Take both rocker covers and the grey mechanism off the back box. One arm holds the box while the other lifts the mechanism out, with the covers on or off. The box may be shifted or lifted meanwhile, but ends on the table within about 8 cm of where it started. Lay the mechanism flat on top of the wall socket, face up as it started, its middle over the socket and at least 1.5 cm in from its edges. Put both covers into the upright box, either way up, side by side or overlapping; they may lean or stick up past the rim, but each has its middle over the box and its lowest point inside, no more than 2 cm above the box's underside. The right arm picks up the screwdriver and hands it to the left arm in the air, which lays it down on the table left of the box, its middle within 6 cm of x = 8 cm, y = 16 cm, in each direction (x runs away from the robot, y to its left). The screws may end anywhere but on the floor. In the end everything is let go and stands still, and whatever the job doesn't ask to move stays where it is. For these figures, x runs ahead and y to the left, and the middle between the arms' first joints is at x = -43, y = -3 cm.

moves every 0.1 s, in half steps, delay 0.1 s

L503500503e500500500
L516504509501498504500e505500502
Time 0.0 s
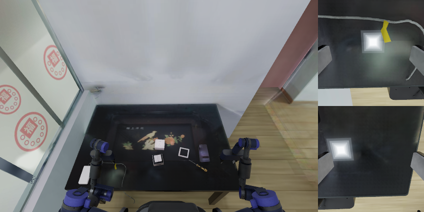C548 R629799372501600501600499496090e637785314 L393798373502600501600498498090e387785318

L531504516505496509500e510498503
L545504524506496511500e511498507
L559506528509494512500e516496509
L573508531514494514500e520496508
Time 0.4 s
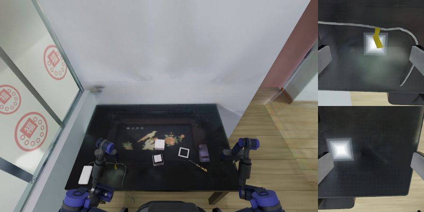C548 R629799372501600501600499496090e637785314 L402798377495600505600505502090e389785319

L587508530516496515500e523496511
L599508528520496514500e528494511
L611508524524496513500e531494510
L619510516525496510500e534494511
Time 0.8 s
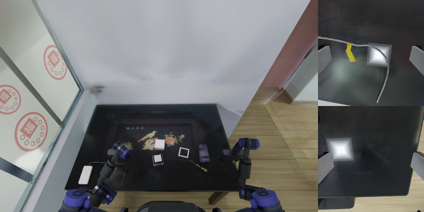C548 R629799372501600501600499496090e637785314 L423799383484597520599515508090e395783322

L627512509526498508500e536492510
L632512499530502506500e538494510
L633512490530504502500e536494506
L631514480529504498500e536494506
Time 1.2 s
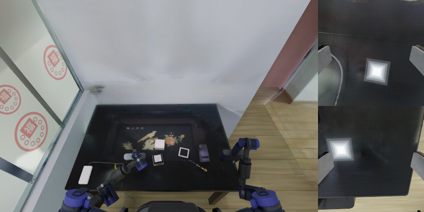C548 R629799372501600501600499496090e637785314 L451801383481590540598516512090e402782324

L628516471528506494500e536494504
L620516463525508493500e534496500
L608516459523510492500e532496499
L598516458520510491500e527496499
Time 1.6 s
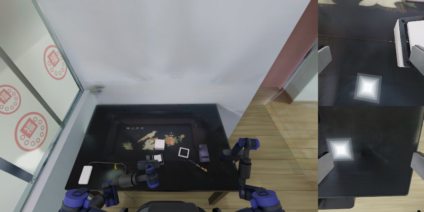C548 R629799372501600501600499496090e637785314 L476804376488581557599508510090e410781325

L581516460518508491500e525498497
L565514463514508493500e518498498
L547512472509506495500e513498500
L526508484505504496500e508500499
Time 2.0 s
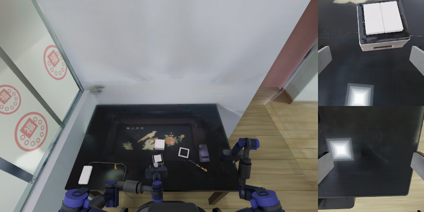C548 R629799372501600501600499496090e637785314 L490807369495575566600501506090e414780325

L511504494e501502497
L504504499
hold
hold
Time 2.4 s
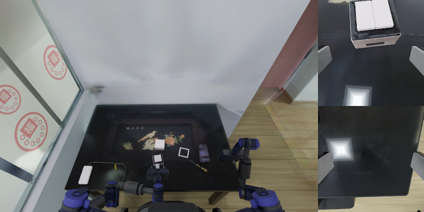C548 R629799372501600501600499496090e637785314 L492807368496574567600500505090e414780324

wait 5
L501510502502500499500
L500520506504500501500
L499514504
L499512504504500501500
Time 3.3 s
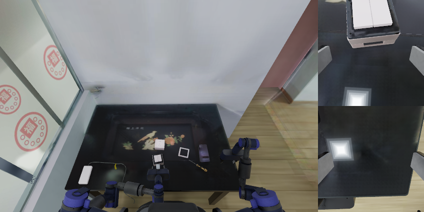C548 R629799372501600501600499496090e637785314 L492810369496573568600500505090e414781324

L500518506506500500500
L499516504
L499514503503500501500
L499514504504500501500
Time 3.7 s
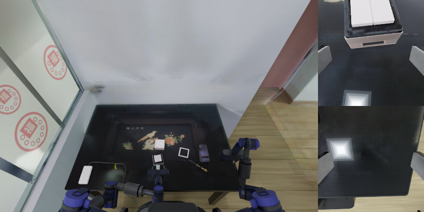C548 R629799372501600501600499496090e637785314 L493813370496571571600500505090e412781323

L499514504
L499510503503500501500
L499508503
L499510504504500499500
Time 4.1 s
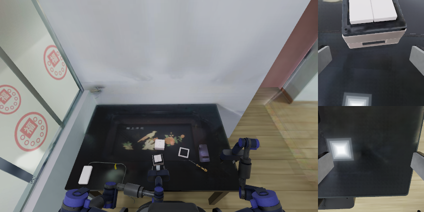C548 R629799372501600501600499496090e637785314 L492815370496569572600500505090e412781323

L499510504
L499510503503500501500
L501508502
L501504502
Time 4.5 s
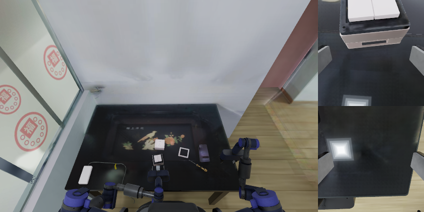C548 R629799372501600501600499496090e637785314 L492817371496568574600500505090e411782323

L499504504
L499504504
L499504504
L499504504
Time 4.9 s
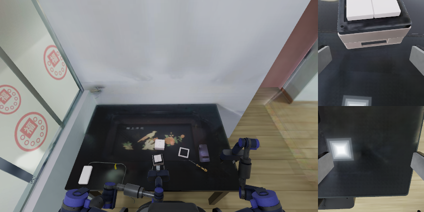C548 R629799372501600501600499496090e637785314 L492818372496568574600500505090e411782323

L499502504
L499502504
L499504504
L499504504
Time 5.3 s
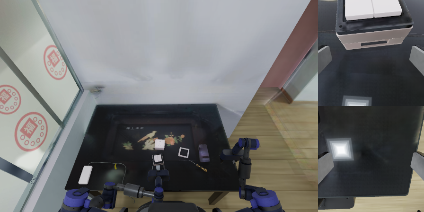C548 R629799372501600501600499496090e637785314 L492819373496567574600500505090e410782323

L501502504
L499502504
L501502502
L503500501
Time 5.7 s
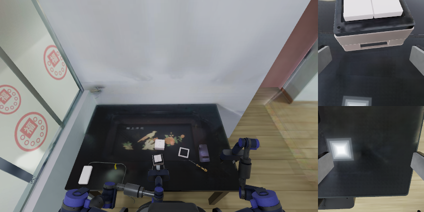C548 R629799372501600501600499496090e637785314 L492819373496567574600500505090e410781323

L505500502
L505500502
hold
hold
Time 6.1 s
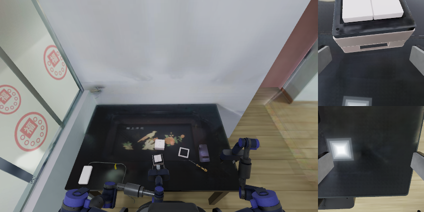C548 R629799372501600501600499496090e636785315 L493819374496567574600501505090e411781323

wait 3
R488502507e493500505
R453512523499498504500e473500514
R406522545498494511500e448498525
R359526562497490514500e423492539
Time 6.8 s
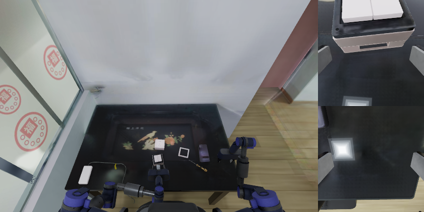C548 R619802377497600500600503498090e629784318 L493819374496567574600501505090e411781323

R316526569498488513500e402484546
R282520567498486511500e386476550
R257512558499484509500e376462551
R244502544502484506500e372452546
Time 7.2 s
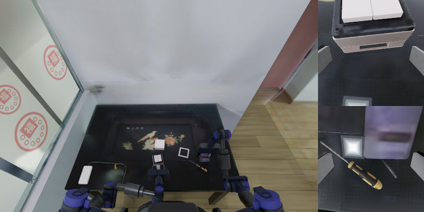C548 R574807391489599498599511507090e608778327 L493819374496567574600501505090e411781323

R243494525505482502500e373442542
R254488508508484499500e378436534
R279486495511486494500e386432525
R311486488514488491500e397432516
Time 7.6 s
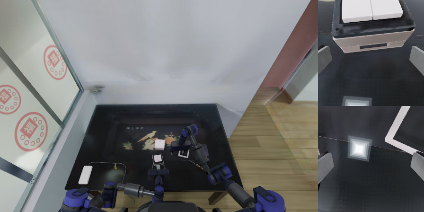C548 R522806394490600502598509518090e583766334 L493819374496567574600501505090e411781323

R346486486516492492500e414438508
R383488487516494492500e430448502
R419492489512496493500e449460499
R455494493507496495500e470476500
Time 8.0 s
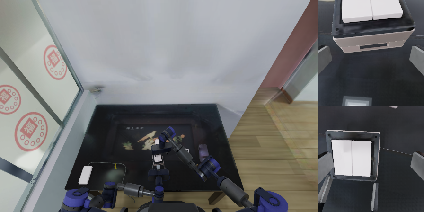C548 R495804391496599512597501523090e568756336 L493819374496567574600501505090e411781323

R482498498e489490500
R496498501
hold
hold
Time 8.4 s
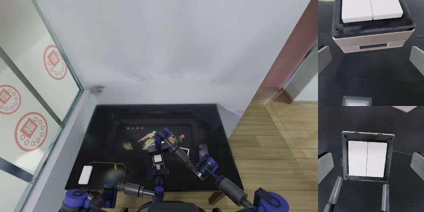C548 R493803391497599513597500524090e565753336 L493819374496567574600501505090e411781323

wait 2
R499506498 L503502501
R500510500 L507502502
R500510500 L508500504502498499500
R500510500 L506500504502496499500
R499510503 L506500506500494500500
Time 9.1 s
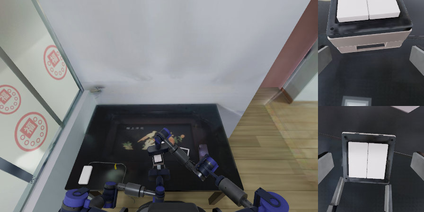C548 R493805391497599514597500524090e565754336 L494820375495567574600500506090e413781323

R499510503 L505500507500492500500
R500510500 L505498507500490500500
R500510500 L505500509500488500500
R500506500 L505500507500492500500
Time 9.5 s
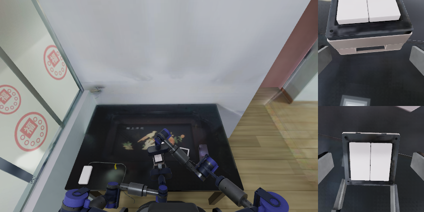C548 R493807392497599513597500523090e565754336 L495820377490567574599500514090e417781323

R500504500 L502500506500494500500
R501506502 L501500508500494500500
R500506500 L501500508500494500500
R500504500 L500500506
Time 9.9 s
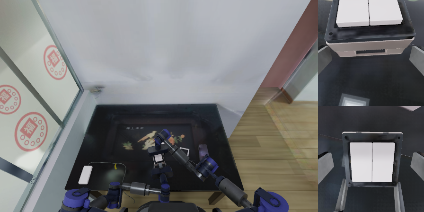C548 R493808392497599513597500524090e565755335 L496820378486567573598500518090e420780323

R500504500 L502500506500496500500
R500504500 L500500506
R500504500 L500500506500496500500
R501504502 L500500506e505492513
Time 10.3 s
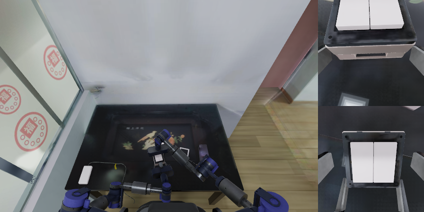C548 R493809392497599513597500524090e565755335 L496820380484567573598500521090e422779323

R501504502 L499500504e501490515
L499500504500498500500
R500502500 L499500504
R500502500 L499500504
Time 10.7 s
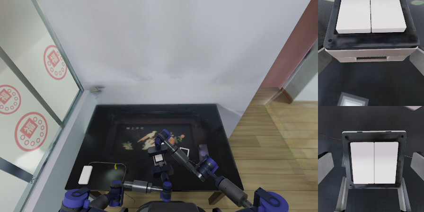C548 R493809392497599513597500524090e565755335 L496820380483567572598500522090e422778325

R500504500 L499500504
R500504500 L498500505
L498500505500498500500
R500504500 L499500504
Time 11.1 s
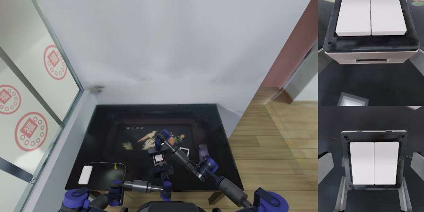C548 R493810392497599513597500524090e565755335 L495820381483567572597501523090e423778325

R500504500 L499500504
R500504500e507500508 L499500504e498492513
Re507500508 L497500503e498492513
L499500503500498500480
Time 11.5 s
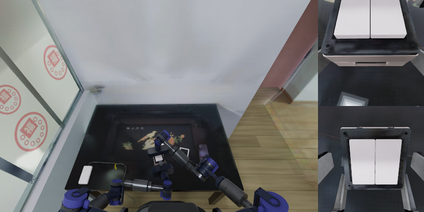C548 R493811391497599513597500524090e566755335 L495820382483567572597500523090e423777326

L500500500500498500480
L500500500500500500482
L500500500500500500482
L500500500500500500482
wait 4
R503504503
R506508504
